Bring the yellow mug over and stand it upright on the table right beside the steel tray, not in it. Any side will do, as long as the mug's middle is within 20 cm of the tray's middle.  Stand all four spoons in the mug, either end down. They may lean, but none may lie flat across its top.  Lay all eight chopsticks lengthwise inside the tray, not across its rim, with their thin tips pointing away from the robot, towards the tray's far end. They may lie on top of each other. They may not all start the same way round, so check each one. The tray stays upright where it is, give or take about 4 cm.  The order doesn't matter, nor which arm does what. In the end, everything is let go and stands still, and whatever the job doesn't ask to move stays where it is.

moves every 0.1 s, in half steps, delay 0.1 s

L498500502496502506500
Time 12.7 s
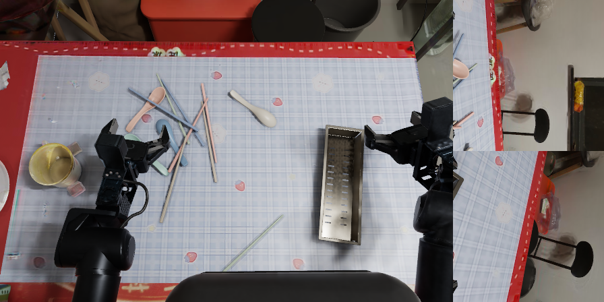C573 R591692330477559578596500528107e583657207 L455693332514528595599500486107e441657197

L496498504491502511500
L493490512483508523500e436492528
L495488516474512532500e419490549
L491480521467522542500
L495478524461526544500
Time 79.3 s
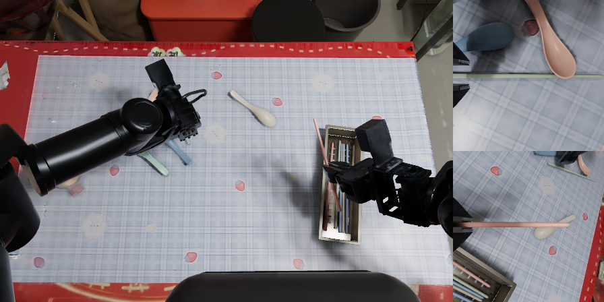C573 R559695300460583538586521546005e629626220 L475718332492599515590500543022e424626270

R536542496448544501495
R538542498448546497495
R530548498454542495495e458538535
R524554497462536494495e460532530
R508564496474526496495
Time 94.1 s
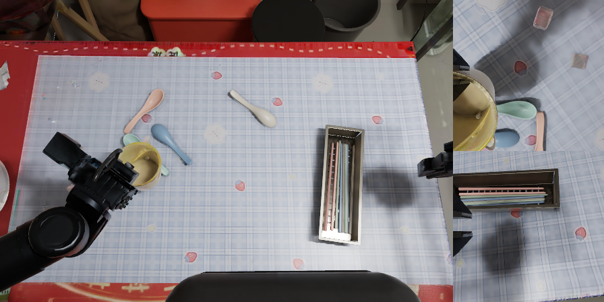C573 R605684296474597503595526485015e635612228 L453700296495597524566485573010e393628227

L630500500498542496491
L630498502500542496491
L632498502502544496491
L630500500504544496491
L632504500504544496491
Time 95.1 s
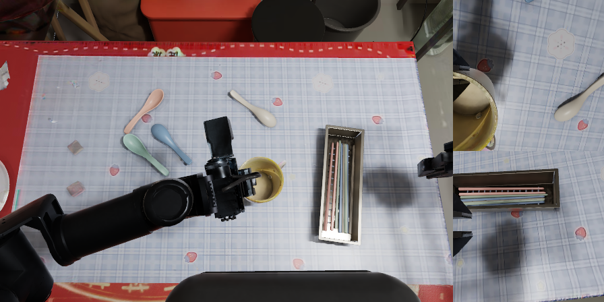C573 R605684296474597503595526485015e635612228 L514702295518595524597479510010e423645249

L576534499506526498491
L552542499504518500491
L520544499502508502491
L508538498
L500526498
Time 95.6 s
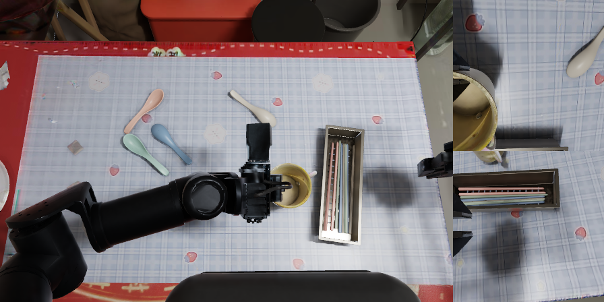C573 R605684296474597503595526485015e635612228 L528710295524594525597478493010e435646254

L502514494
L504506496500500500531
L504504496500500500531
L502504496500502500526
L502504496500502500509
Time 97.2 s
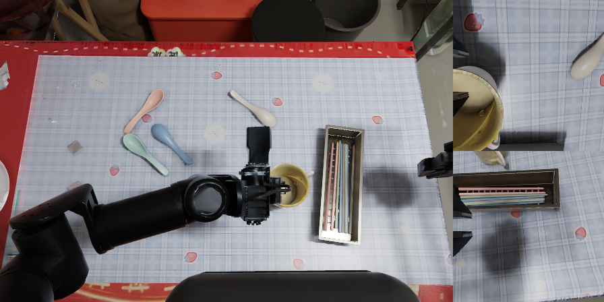C573 R605684296474597503595526485015e635612228 L528712294523594525597478492040e434646254

L486444497
L469440508496490500500
L451446515492482500500
L424472535486466501500
L405494546480456503500
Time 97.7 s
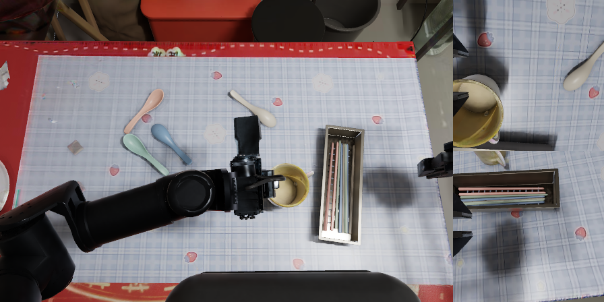C573 R605684296474597503595526485015e635612228 L518700296520596520597479507040e429644253

L386518557478448507500
L380530563477446509500
L380544561477446511500e472484502
L382548561479444511500e479484509
L394548556483452511500
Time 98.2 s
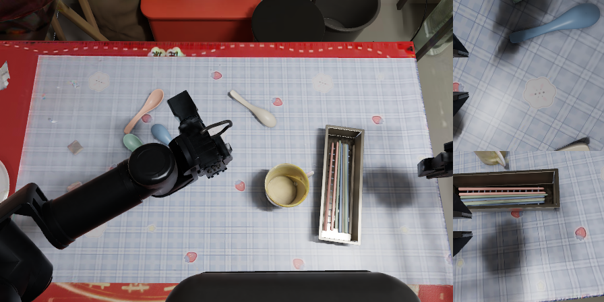C573 R605684296474597503595526485015e635612228 L491709309506600506584491553040e422642252

L409544547487458511500
L436530534492470507500
L463518522494482504500
L483508513498492502500e497490512
L496500506e495490510
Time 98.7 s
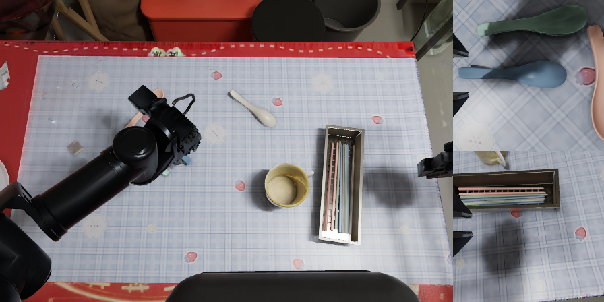C573 R605684296474597503595526485015e635612228 L477716316500600499571501571040e422641253

L498498502
hold
hold
hold
L496506500
L496516500500504500500
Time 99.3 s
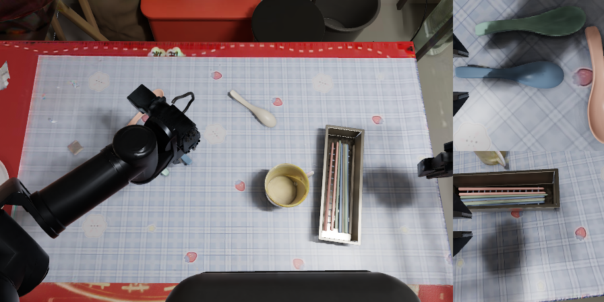C573 R605684296474597503595526485015e635612228 L477716317500600500570500571040e421640254

L492532498
L492542498500504500500
L496540498
L498536496e507496510
L500524498e505494512
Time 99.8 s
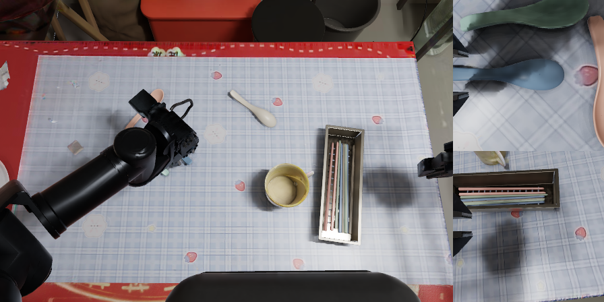C573 R605684296474597503595526485015e635612228 L476725317501600500572500569040e422640255

L498514500
L498506502500500502460
L500504500500502500460
L500502500500502500472
L500500500500500500484
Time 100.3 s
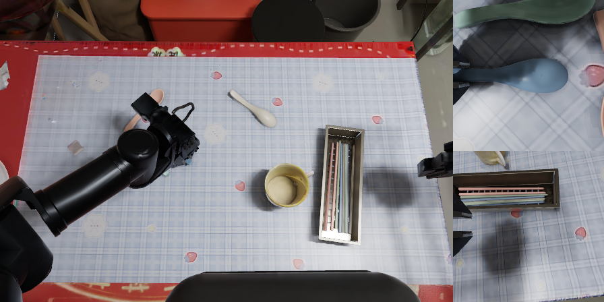C573 R605684296474597503595526485015e635612228 L476727317500600500573500568017e423640256

L498500500500500500484
L498500500500500500484
L498488500
L500474500
L502446502
L502424504
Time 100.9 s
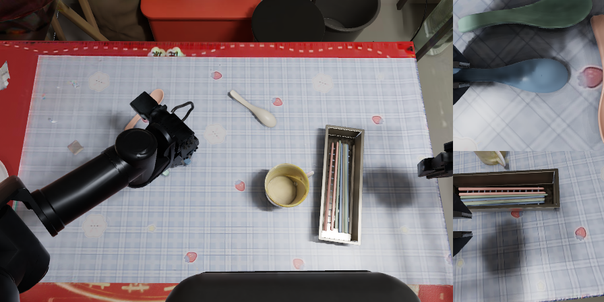C573 R605684296474597503595526485015e635612228 L475722316499600499573501568017e421638256

L502432506e473474510
L504452506e479474515
L500476504
L502490502
hold
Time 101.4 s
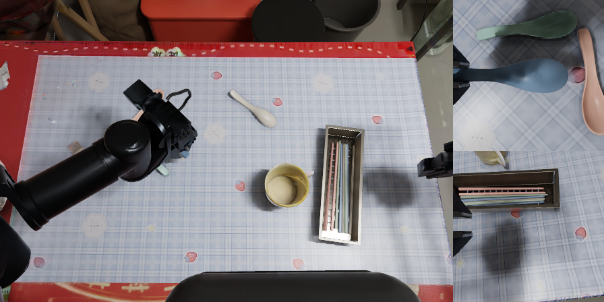C573 R605684296474597503595526485015e635612228 L475712317500600500573500568017e416635257

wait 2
L512490495500496496490
L524482493501490490490
L551462485503480476490
L569446482506472466490
L592432474505466456490e490518467
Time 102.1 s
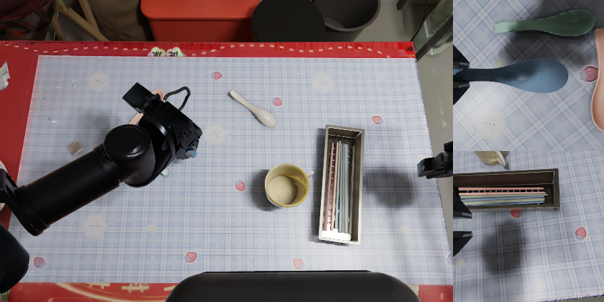C573 R605684296474597503595526485015e635612228 L484705315514599503562489578017e416637253

L604426468501460450490e500526462
L610424467497460446490
L614428465495462444490
L614432465491462443490
L616434463486464441490
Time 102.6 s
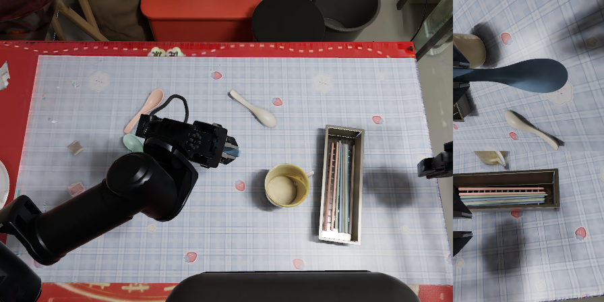C573 R605684296474597503595526485015e635612228 L511686308555583514520471593017e421646242

L616440463482466439490
L614444465480468439490e596560406
L608454465478472439490e602550402
L606462466474476438490
L582494475477482452490
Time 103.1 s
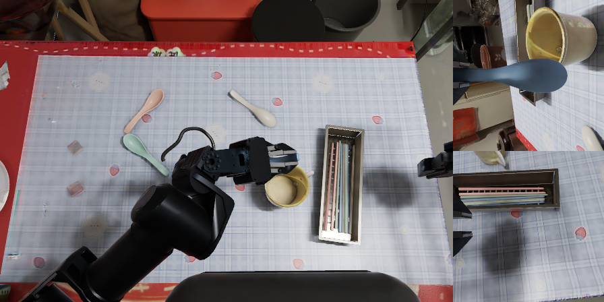C573 R605684296474597503595526485015e635612228 L540672299586546521483487598017e440658224

L563516482480486463490
L535550490487492479490
L518570495493496492490
L504582500
L502580500e514500493
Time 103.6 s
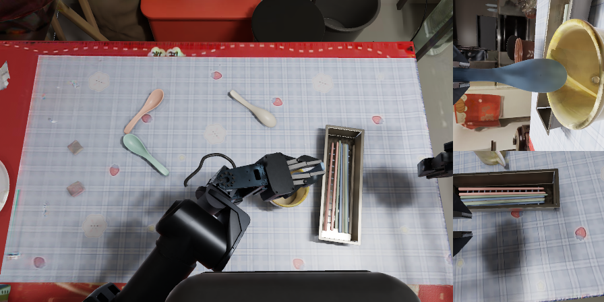C573 R605684296474597503595526485015e635612228 L550683297592532523477499597017e450660215

L500568502e512500497
L500556500
L498534502
L498518502
L500506504500498500518
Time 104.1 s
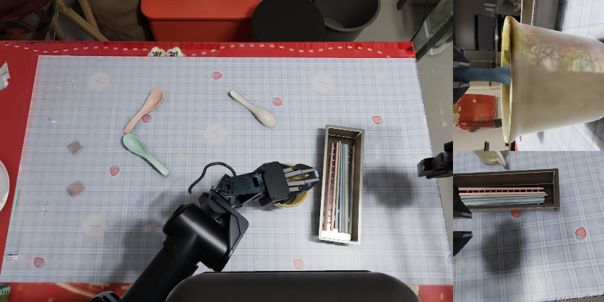C573 R605684296474597503595526485015e635612228 L550694296592533522477500597017e451660214

L500502504500498500518
L500500504500500498516
L500500502500500498505
hold
hold
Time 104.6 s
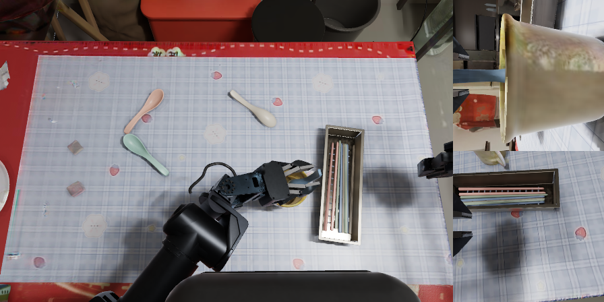C573 R605684296474597503595526485015e635612228 L550694297592532522476500597033e451660214

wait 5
L494494498
L486486497
L470470494
L458458491
L442452492505500510500
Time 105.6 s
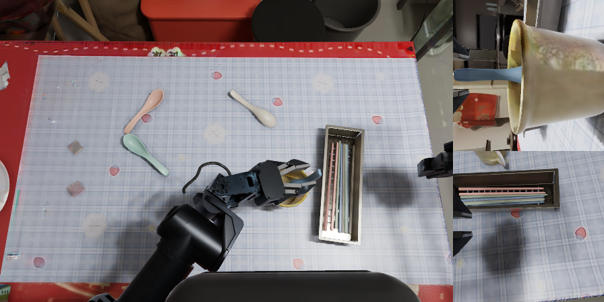C573 R605684296474597503595526485015e635612228 L545689296592532523476500597033e447660213

L428452496509502521500
L412458505518508535500
L403468512523510548500e432488524
L399482518527516556500e427482546
L401490516526520560500
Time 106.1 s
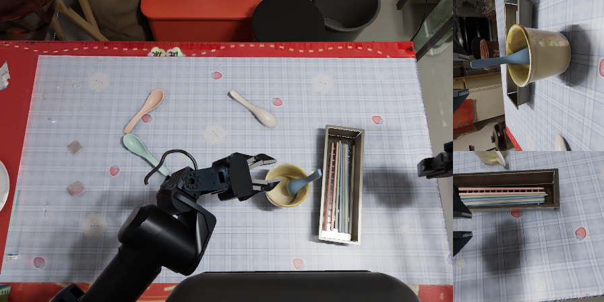C573 R605684296474597503595526485015e635612228 L523683297578559523486480597033e432656216

L392510521524524564500
L395520520520528563500
L392534521518530565500
L392540521516530563500
L390554521510532563500e453456547
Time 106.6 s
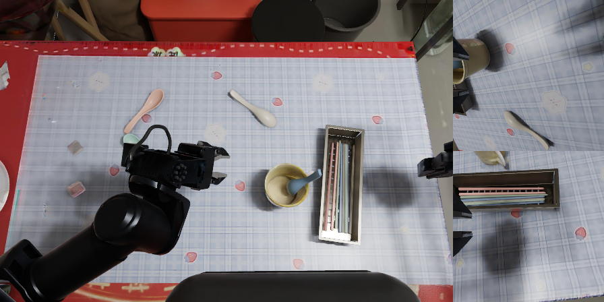C573 R605684296474597503595526485015e635612228 L495689302540589522525466591033e415647231

L390564521506532562500
L394576522502530560500
L395584520498532560500
L405582516497528554500
L415572515495524548500
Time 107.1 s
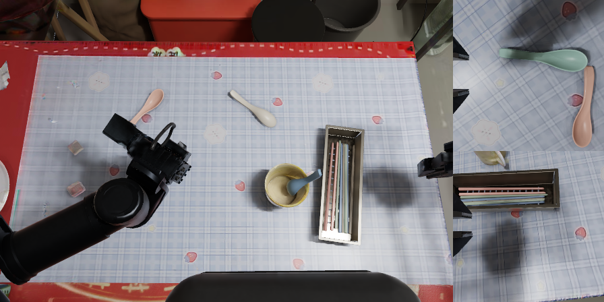C573 R605684296474597503595526485015e635612228 L470708307496598519562487577033e409640240

L441552508496516532500
L463532508497510520500
L484514503497506510500e499490518
L494504502e497490514
hold
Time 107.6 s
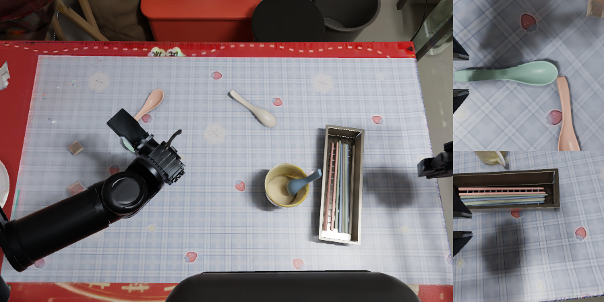C573 R605684296474597503595526485015e635612228 L461716308481597517570501572033e409638244

hold
hold
hold
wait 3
L500510500500498500500
L500518502500496500500
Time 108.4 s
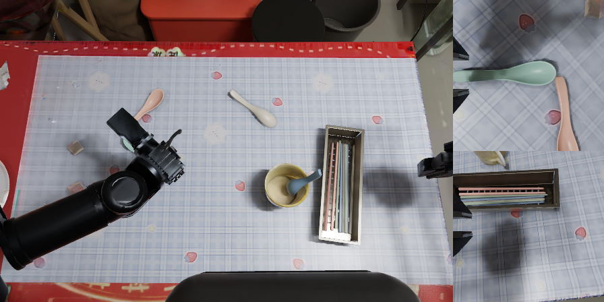C573 R605684296474597503595526485015e635612228 L461716309481597518569501572033e409638245

L500532502500494500500
L500542502500494500500
L498542500
L498536500
L500524500
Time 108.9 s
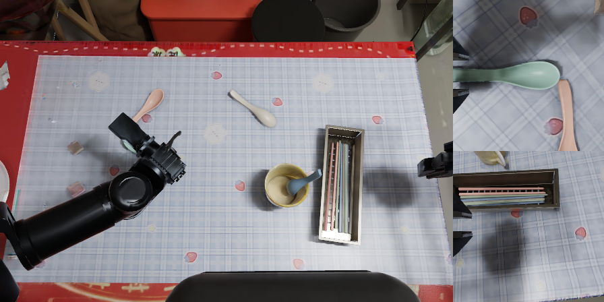C573 R605684296474597503595526485015e635612228 L460724310480596517567500575033e412640245

L502516498
L504508498500500500467e501494510
L504506496500500500467e499492510
L500500502500500500478
L500498502500500500484
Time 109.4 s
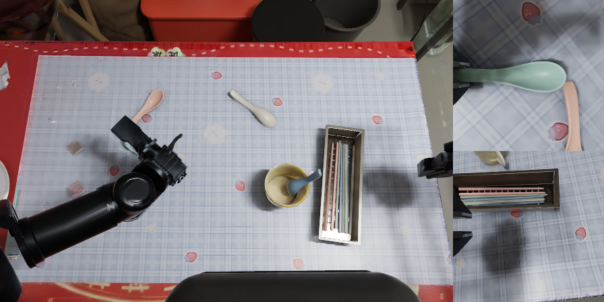C573 R605684296474597503595526485015e635612228 L460727309480597517566501575017e413640246

L500498502500500500484
L500500500500500500484
L500486500
L500472500
L502444502
L502424504
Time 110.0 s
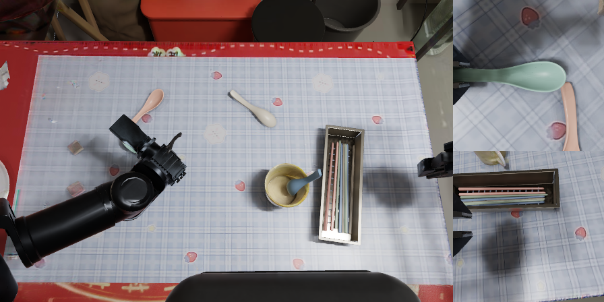C573 R605684296474597503595526485015e635612228 L460722309479597516566502575017e411638247

L504434506
L504452506
L502476502e489484509
L502490504e493488510
hold
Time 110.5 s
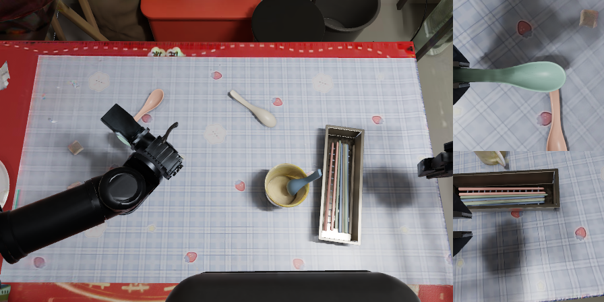C573 R605684296474597503595526485015e635612228 L460712310480597517566501575017e407635248

hold
hold
hold
L514492497498500494490
L524484493495500490490
L551464487489498481490
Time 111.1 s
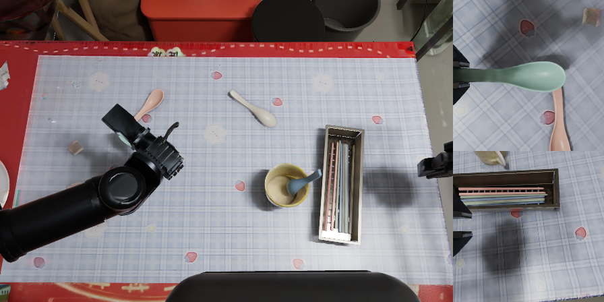C573 R605684296474597503595526485015e635612228 L462711308484598514566500575017e408634249

L573450482486496475490
L601434480482494467490
L614428477478494463490e520496529
L620426477478494461490e524494534
L617428479478494463490
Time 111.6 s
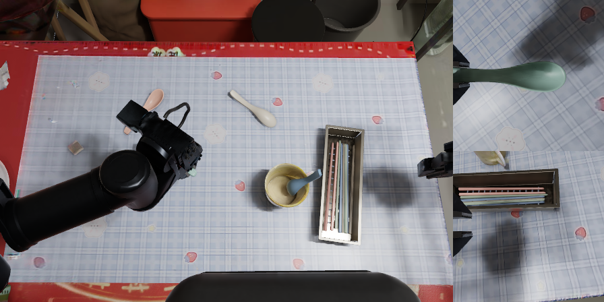C573 R605684296474597503595526485015e635612228 L486696301511599495562497579017e412635252

L622434471476494460490
L624436472475494458490
L626442468473494458490e549520517
L624446472473492458490e557524512
L622452473470494460490
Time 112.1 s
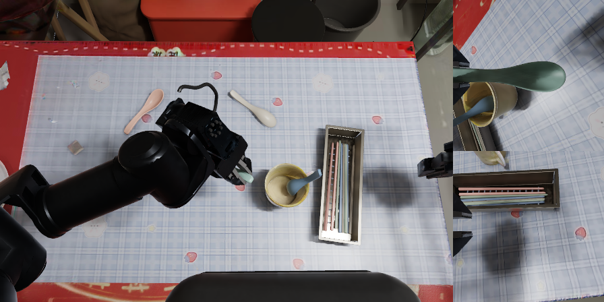C573 R605684296474597503595526485015e635612228 L517681293546585474556495583017e424640256

L626456468468494460490
L616472469470494464490
L604484470472496466490e586546463
L573516478479496477490e569542458
L551540479485496483490
